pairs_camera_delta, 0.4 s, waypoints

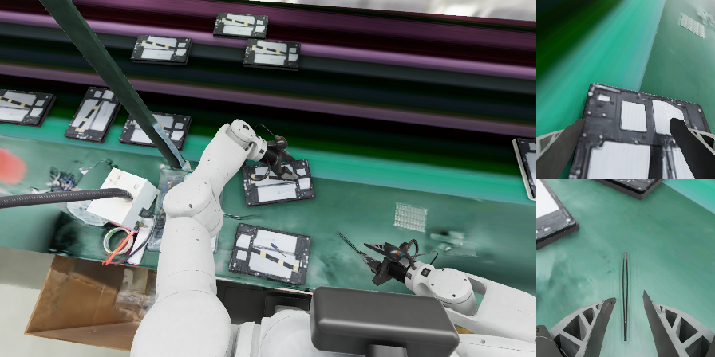R 298 219 825, -47 -16 87, 73 -63 27, 32. L 98 -38 957, 76 33 55, 16 74 -66, 82. Camera 900, 0 -39 -92

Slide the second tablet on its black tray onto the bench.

R: position x=+1 y=+1 z=+0 grip=+1 | L: position x=-14 y=+58 z=-22 rotation rx=+0.2 ry=+4.6 rz=+11.0
